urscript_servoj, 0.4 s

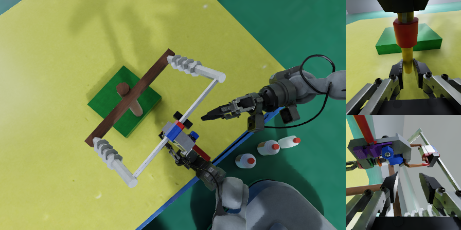R joints 6 27 -73 96 -32 22 49, 495 -55 327, 40 88 26, -11 -24 97, 40. L joints 51 -77 24 -88 -29 3 -57, 558 49 47, 94 13 -31, 13 -99 -2, 17. Camera 463 91 957, 14 -13 -98, -67 -74 0
servoj([0.1015, 0.4724, -1.2826, 1.6842, -0.5520, 0.3840, 0.8537]) # right
rq_move(154) # right
servoj([0.8977, -1.3408, 0.4212, -1.5365, -0.5006, 0.0467, -1.0006]) # left
rq_move(212) # left

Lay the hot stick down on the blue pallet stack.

rq_move(153) # right
servoj([0.8761, -1.3361, 0.4499, -1.4926, -0.5069, -0.0017, -0.9980]) # left
rq_move(255) # left
